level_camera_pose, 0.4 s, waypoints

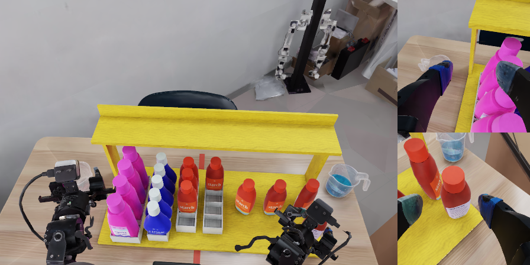R 299 741 339, 61 50 61, 71 0 -71, 60. L -284 628 416, -13 31 94, 99 -1 14, 47. Camera 940, 0 76 65, 100 0 0
R575685335561550561571500429060 L429657354487531594599499514047

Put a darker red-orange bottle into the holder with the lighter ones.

R584692343561549562571500429061
